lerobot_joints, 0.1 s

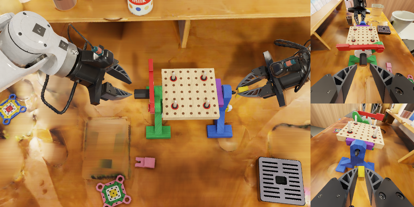R joints 16 -42 -64 -71 73 -38 57, 437 -214 101, -3 78 -62, 98 13 12, 14. L joints -11 -35 28 -93 -59 10 -53, 424 98 163, -2 -69 -72, -100 1 1, 43. Camera 94 39 784, 42 -1 -91, -4 -100 0
{"right_j1.pos": 16.2, "right_j2.pos": -42.4, "right_j3.pos": -63.8, "right_j4.pos": -70.6, "right_j5.pos": 72.5, "right_j6.pos": -38.2, "right_j7.pos": 56.8, "right_grip.pos": 15, "left_j1.pos": -11.5, "left_j2.pos": -34.8, "left_j3.pos": 27.8, "left_j4.pos": -92.8, "left_j5.pos": -58.8, "left_j6.pos": 9.8, "left_j7.pos": -52.6, "left_grip.pos": 48}

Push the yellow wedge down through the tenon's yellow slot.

{"right_j1.pos": 16.0, "right_j2.pos": -40.9, "right_j3.pos": -63.8, "right_j4.pos": -71.8, "right_j5.pos": 74.7, "right_j6.pos": -37.4, "right_j7.pos": 57.4, "right_grip.pos": 0, "left_j1.pos": -11.5, "left_j2.pos": -34.8, "left_j3.pos": 27.8, "left_j4.pos": -92.8, "left_j5.pos": -58.8, "left_j6.pos": 9.8, "left_j7.pos": -52.6, "left_grip.pos": 48}
